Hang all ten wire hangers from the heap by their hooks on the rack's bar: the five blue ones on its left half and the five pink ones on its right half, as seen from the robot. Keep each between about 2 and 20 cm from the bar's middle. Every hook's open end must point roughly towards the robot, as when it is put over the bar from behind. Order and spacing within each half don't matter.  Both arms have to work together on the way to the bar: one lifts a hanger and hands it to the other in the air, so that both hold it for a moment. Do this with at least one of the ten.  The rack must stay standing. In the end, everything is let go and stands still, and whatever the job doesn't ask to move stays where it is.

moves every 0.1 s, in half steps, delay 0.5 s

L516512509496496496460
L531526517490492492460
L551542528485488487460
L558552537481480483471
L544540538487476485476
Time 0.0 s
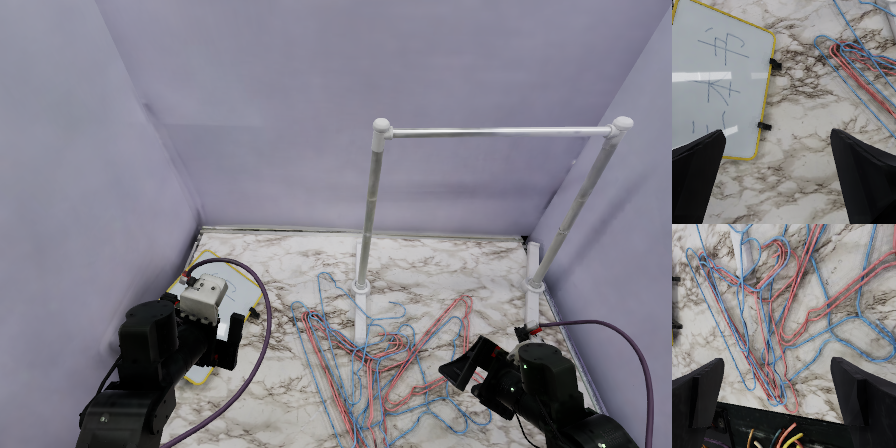C546 R561677314471563572580558481090 L445655330513551585597512478090

L542534540491472484488
L546532542491470484500
L554532544491470482500
L564538545489472482500
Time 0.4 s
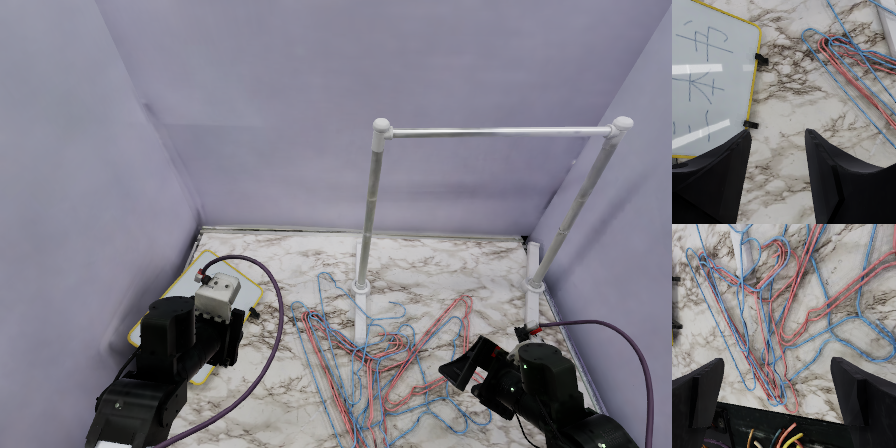C546 R561677314471563572580558481090 L453661331515558580597507477036

L562538545491470482500
L564532547493468482500
L544508538499474484500
L546506540501474486500
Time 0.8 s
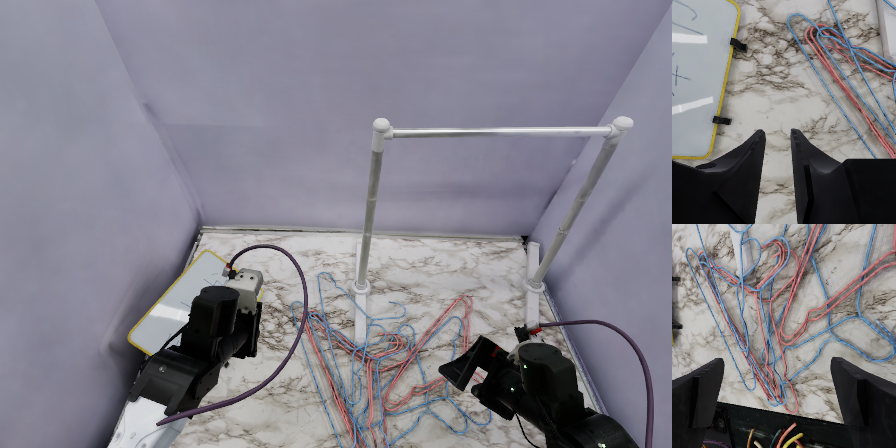C546 R561677314471563572580558481090 L461670336511567574599500485024

L552502544501474486500
L568508549499472486500
L556504541499478488500
L552510536499476488500
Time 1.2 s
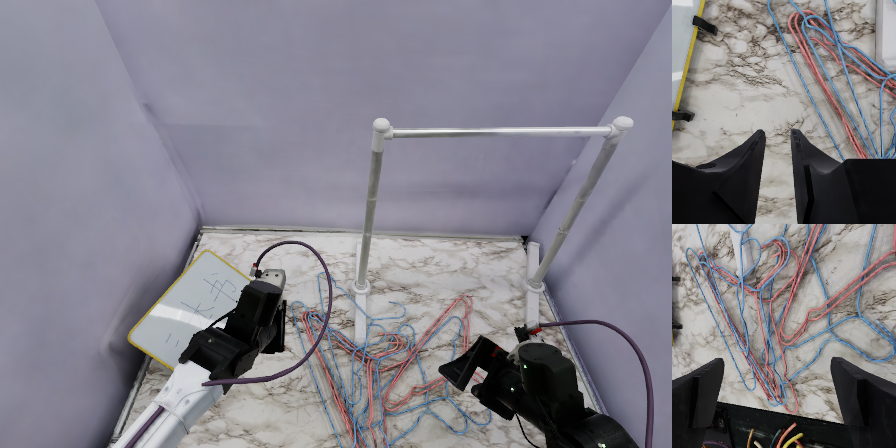C546 R561677314471563572580558481090 L471682339507575565600496495024

L552512536500476490500
L566520541498474490500
L556516533498480494500
L549524530496480496500
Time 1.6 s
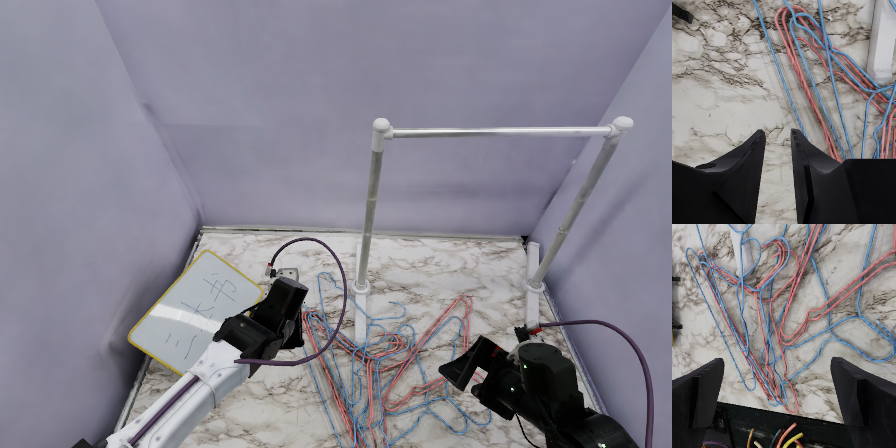C546 R561677314471563572580558481090 L479688343503579561600493504024

L543522528496478496500
L547526530494478498500
L535522520494482500500
L523522513494486502500
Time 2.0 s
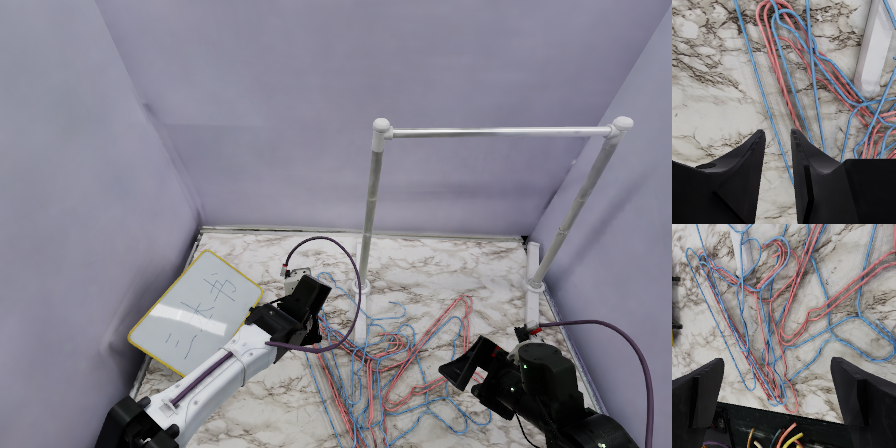C546 R561677314471563572580558481090 L487695346500583556599491513024

L513514511496488502500
L513512515496488504500
L515514513496490504500
L512510509496492504500
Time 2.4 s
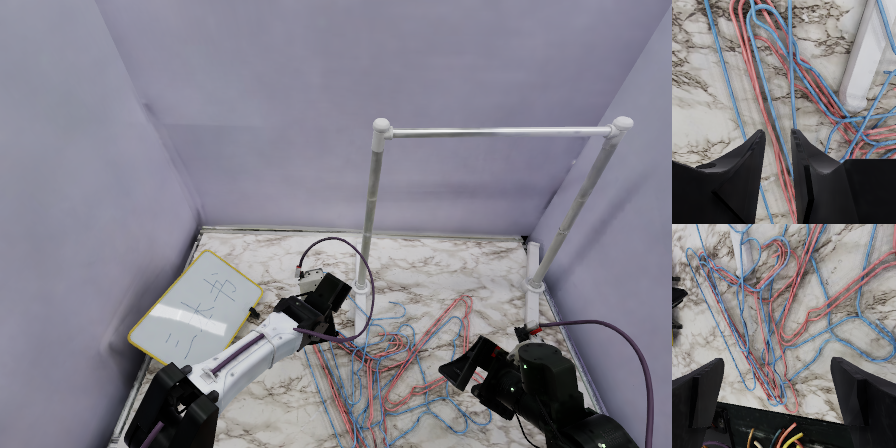C546 R561677314471563572580558481090 L494702349497586551598491520024

L506506506498494506500
L504502506500496506500
L504502508500496506500
L502504508500496506500
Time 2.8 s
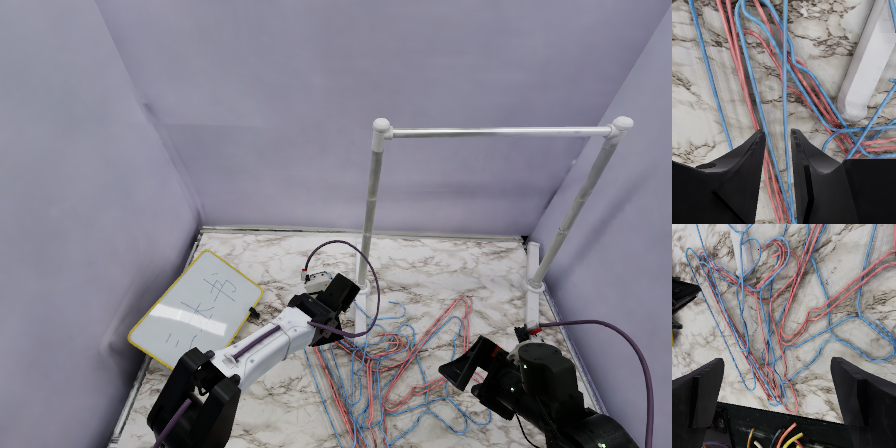C546 R561677314471563572580558481090 L496707350494588547597493525024

L502502508500496506500
L500496508502496504500
L500490508
L500486508
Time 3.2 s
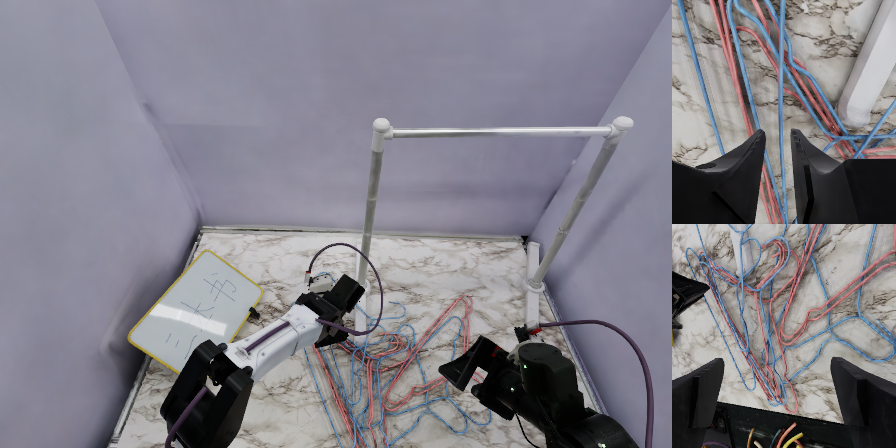C546 R561677314471563572580558481090 L497710350493589544596495526024

L500486508
L500486508
L500486508
L500490504
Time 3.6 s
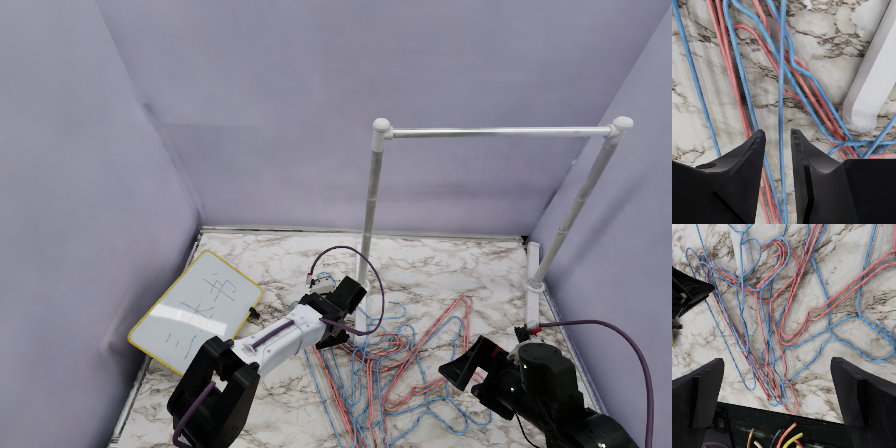C546 R561677314471563572580558481090 L497712350492590543596497526024

hold
L496502498
L498502498
hold
hold
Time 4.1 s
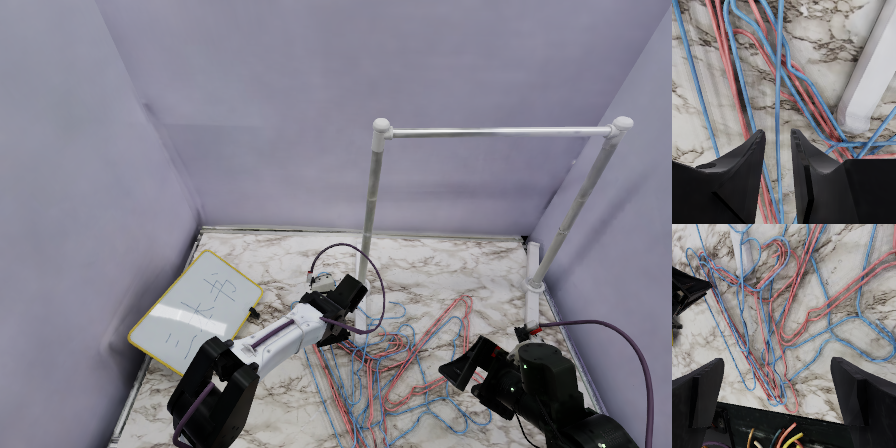C546 R561677314471563572580558481090 L498710351491589545596496527024

hold
hold
hold
L502510500498500502500
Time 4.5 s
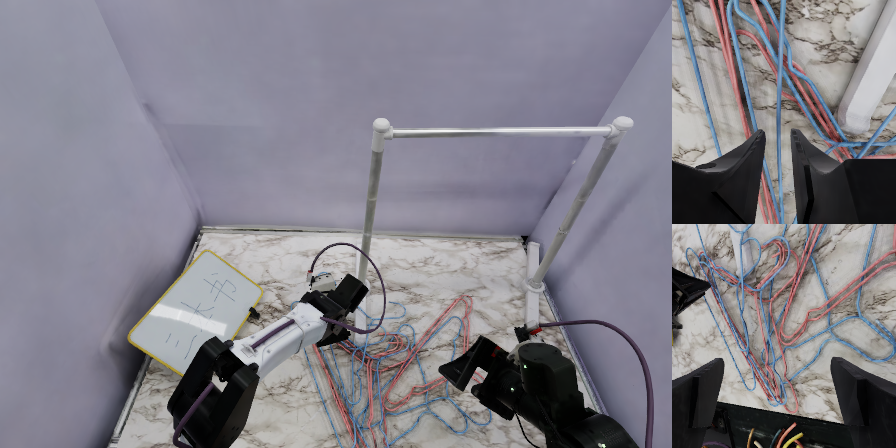C546 R561677314471563572580558481090 L497710351490589545596497528024

L504518498496500502500
L504526498494500504500
L502526496494500504500
L504518498
L502514498496500502500
L502512500
L502510500
L502512498496500502500
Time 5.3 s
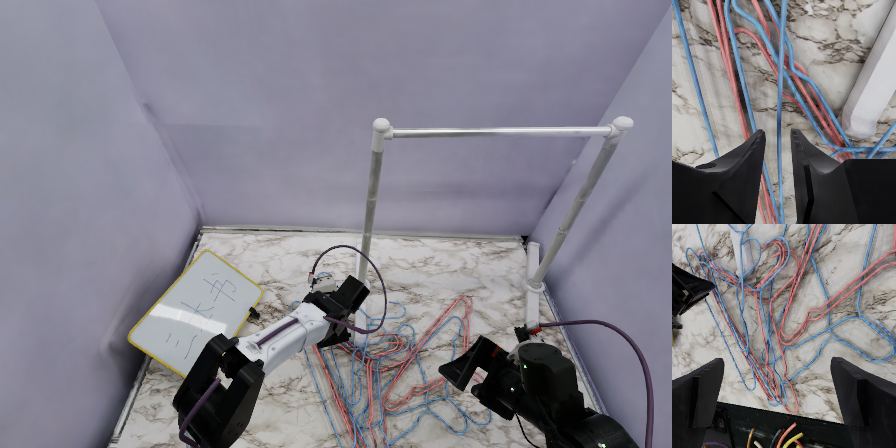C546 R561677314471563572580558481090 L497714351488590542596500528024

L502512500
L502512500
L502510498496500502500
L502506498
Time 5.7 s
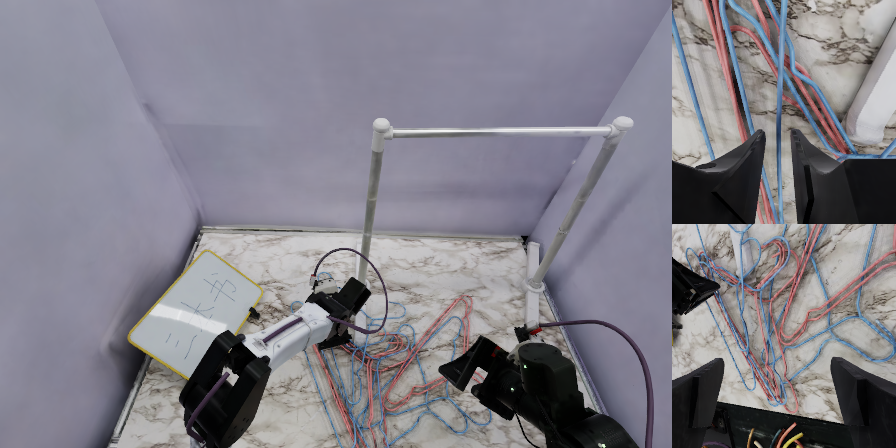C546 R561677314471563572580558481090 L497716351487590541596502528024

hold
L500502496
L500500496
L500500496
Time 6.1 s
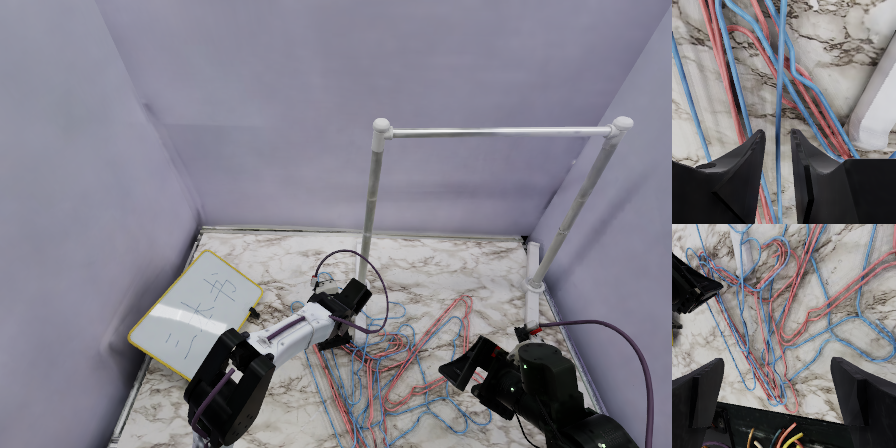C546 R561677314471563572580558481090 L497718351486591540596503528024

hold
hold
hold
hold
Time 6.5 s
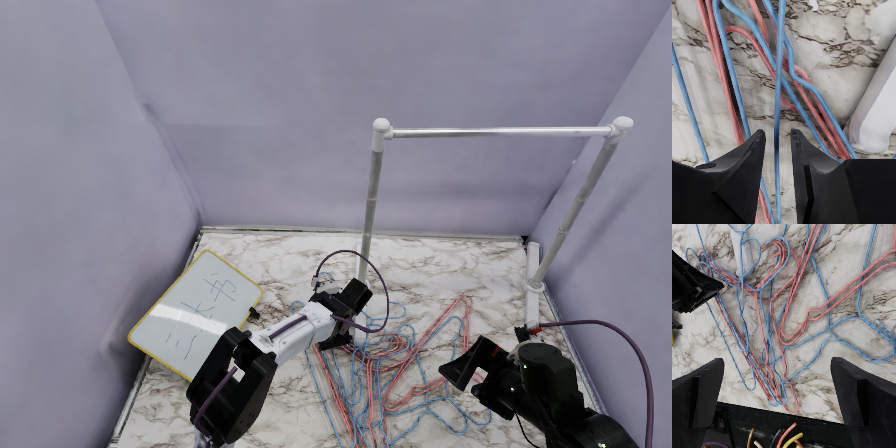C546 R561677314471563572580558481090 L498718351485591539596503528024

hold
R498500502504496494473 L500500500500500500476
R496500506510492490473 L500500500500500500476
R494500510515484481480 L500500500500500500486
R493500516523480473500
R493498524528476467500 L498486498
